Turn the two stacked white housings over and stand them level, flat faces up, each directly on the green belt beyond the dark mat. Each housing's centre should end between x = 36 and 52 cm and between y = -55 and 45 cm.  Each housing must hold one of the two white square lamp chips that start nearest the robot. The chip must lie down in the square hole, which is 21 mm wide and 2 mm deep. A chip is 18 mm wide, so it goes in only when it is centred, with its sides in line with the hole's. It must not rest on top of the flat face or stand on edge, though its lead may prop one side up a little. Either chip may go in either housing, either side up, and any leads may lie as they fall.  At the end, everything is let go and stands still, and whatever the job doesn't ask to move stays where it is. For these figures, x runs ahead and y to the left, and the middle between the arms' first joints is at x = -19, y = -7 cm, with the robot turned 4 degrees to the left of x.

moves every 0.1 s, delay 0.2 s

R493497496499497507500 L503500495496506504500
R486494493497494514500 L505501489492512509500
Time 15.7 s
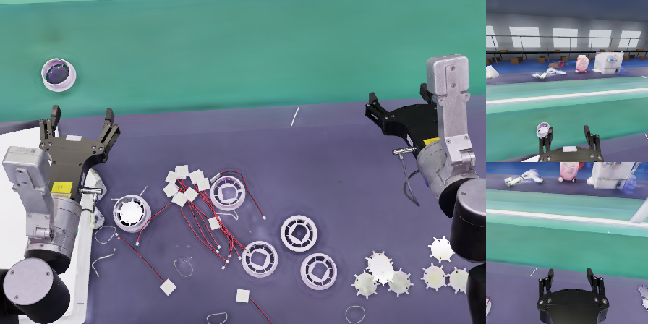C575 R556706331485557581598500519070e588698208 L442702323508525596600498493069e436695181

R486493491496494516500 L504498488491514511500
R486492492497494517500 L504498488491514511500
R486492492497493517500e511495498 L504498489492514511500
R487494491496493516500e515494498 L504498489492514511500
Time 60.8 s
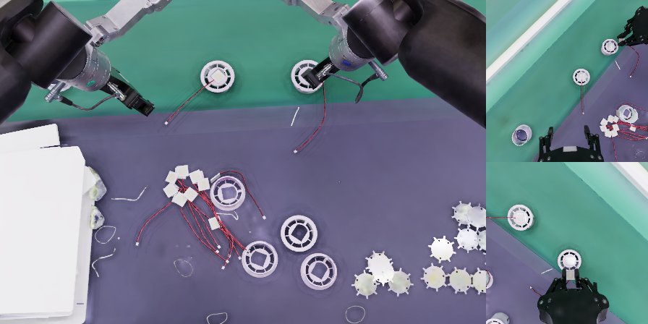C575 R530729349482597519572500569017e584629281 L456716336517597518572500431069e407621263

R498509503
R498510502
R499509502
R499508502
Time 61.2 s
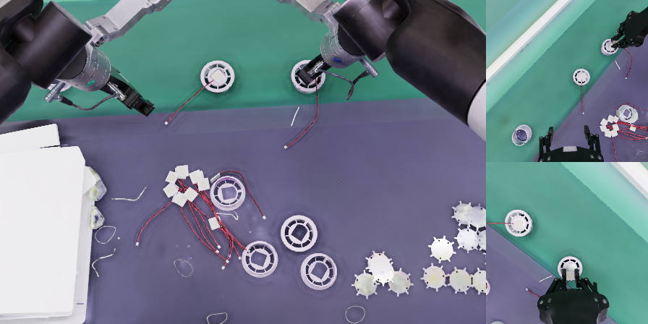C575 R527732351482597519572500569017e580631282 L456716336517597518572500431069e407621263

R499508502
R499508502
R499506501
R500503500
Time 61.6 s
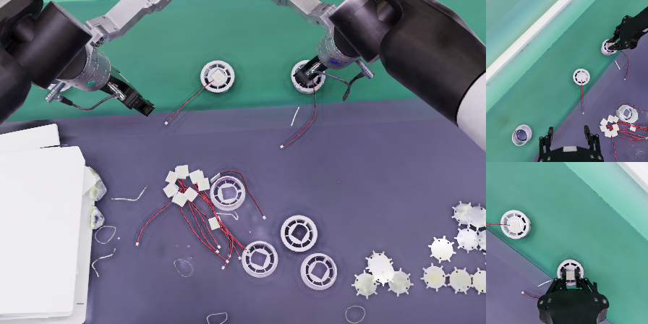C575 R526735352482597519572500569017e578633282 L456716336517597518572500431069e407621263

hold
hold
hold
hold
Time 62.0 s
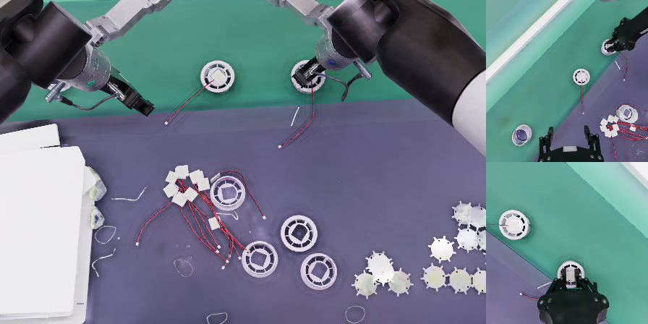C575 R526736352482597519572500569017e577634283 L456716336517597518572500431069e407621263

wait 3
R500499500500500500514
hold
hold
R500500500500500500493
R500496500500500500492
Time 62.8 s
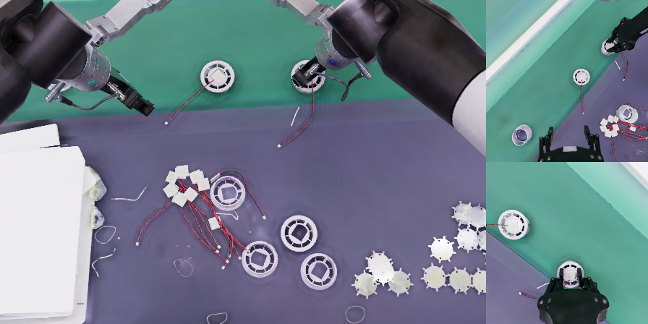C575 R526736352483597519572500569028e577634283 L456716336517597518572500431069e407621263

R500492500500500500494
R500492501
R500493501
R500498501500500500489
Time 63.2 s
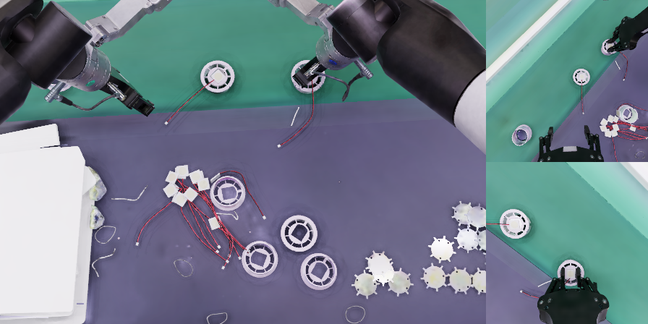C575 R526735352483597519572499569022e577633282 L456716336517597518572500431069e407621263

R500501501500500500489
R499505502500500500492
R498508503
R498508502
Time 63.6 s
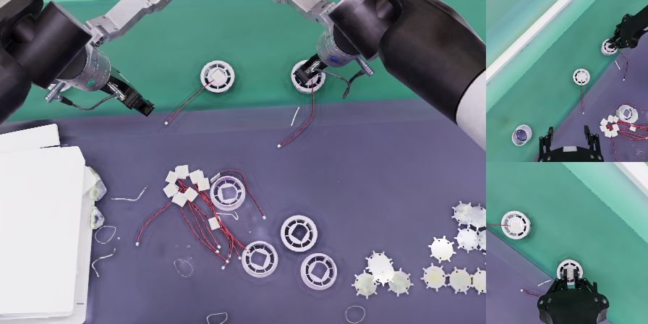C575 R526734352483597519572499569012e577633282 L456716336517597518572500431069e407621263

R499506500
R499504499
hold
R500500500
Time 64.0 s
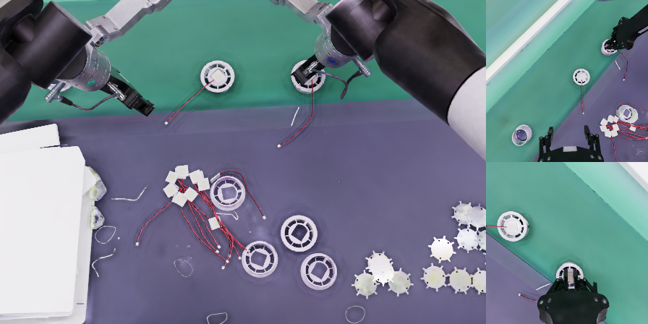C575 R526736353483597519572500569011e576635283 L456716336517597518572500431069e407621263

R500498500
R500497500
R499497500
R500496501
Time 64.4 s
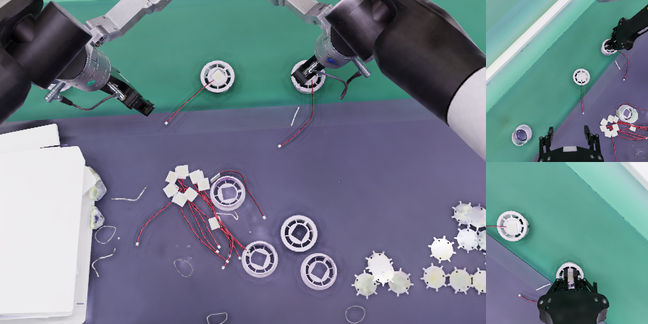C575 R526737353483597519572500569011e576635283 L456716336517597518572500431069e407621263

R500496501
R504477496501500500506
R509459491501500500506
R516461487501500501518
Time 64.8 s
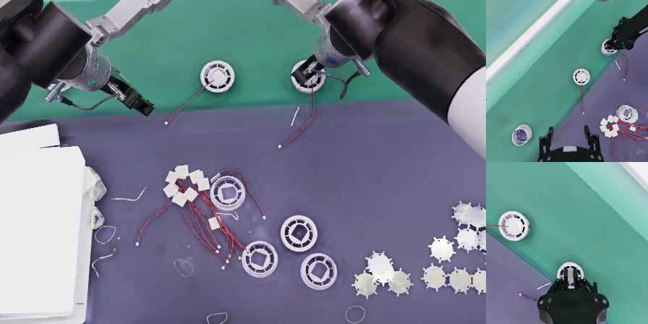C575 R526735352483597518572499570011e577633282 L456716336517597518572500431069e407621263

R521474482501500501514
R523483477500501500522
R523484477500501500515
R521485478500500501523
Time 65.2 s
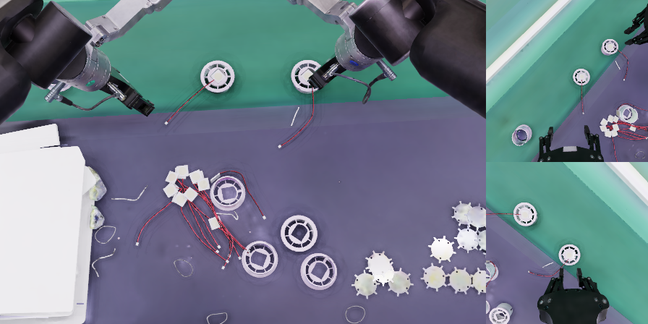C575 R533723345483597519572499570030e589625279 L456716336517597518572500431069e407621263

R519488482500500501516
R515490486500501500510e516487488
R509494492e507489494
R507493495501500500514
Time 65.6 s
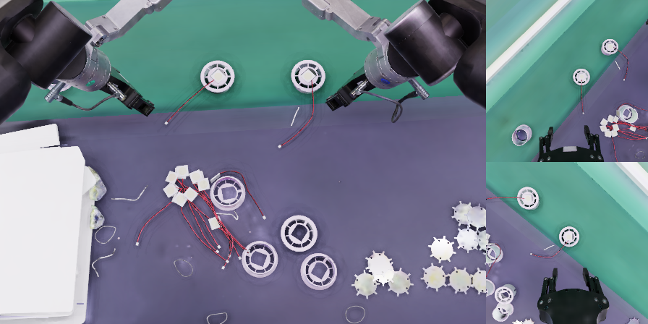C575 R541719337483597518572500569055e600620273 L456716336517597518572500431069e407621263

R507494493500500500514
R508494494500500500509
R506495495
R506496495
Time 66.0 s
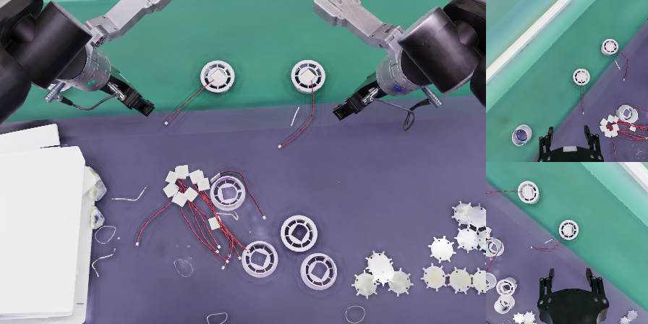C575 R544716334483597519572500569068e603618270 L456716336517597518572500431069e407621263

R506496495
R506496496
R505496496
R503497497
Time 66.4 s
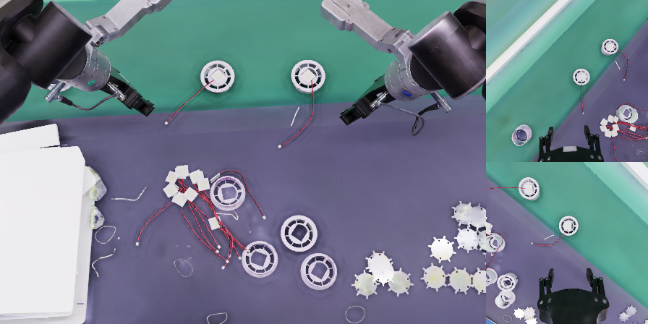C575 R546715332483597518572500569068e606617268 L456716336517597518572500431069e407621263

R502499499
hold
hold
hold
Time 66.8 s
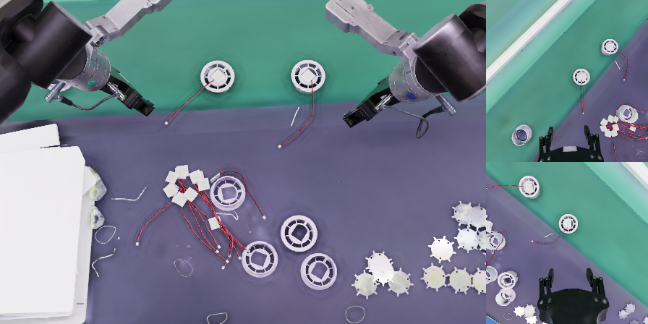C575 R547715331483597519572500569068e607616267 L456716336517597518572500431069e407621263

hold
hold
hold
hold
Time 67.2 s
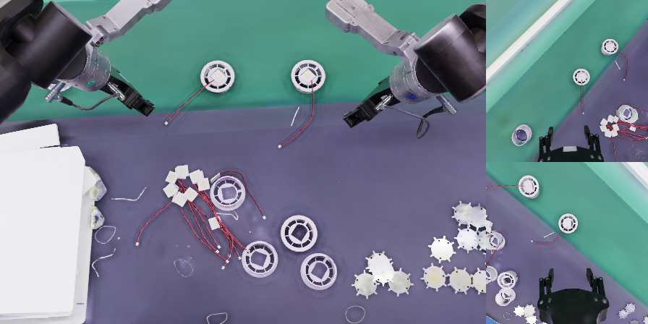C575 R547715331483597519572500569068e607616267 L456716336517597518572500431069e407621263

hold
hold
hold
hold
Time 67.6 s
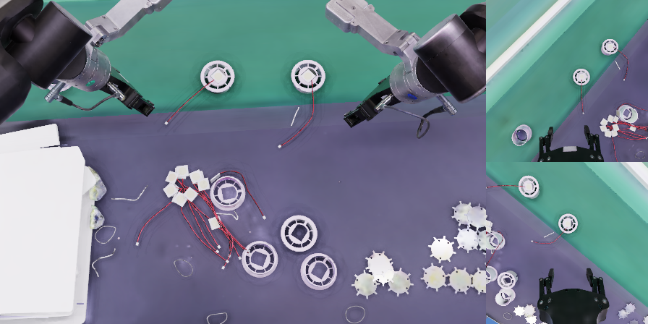C575 R547715331483597519572499569068e607616267 L456716336517597518572500431069e407621263

hold
hold
hold
hold
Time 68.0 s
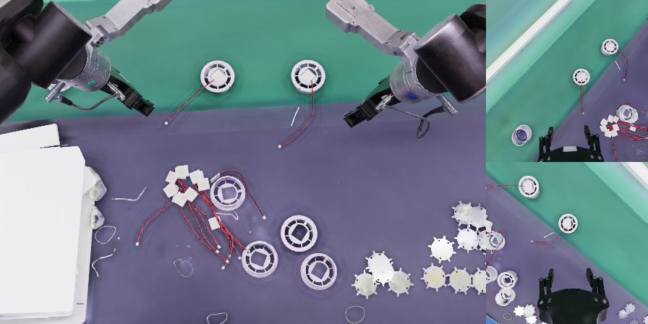C575 R547715331483597519572499569068e607616267 L456716336517597518572500431069e407621263

done
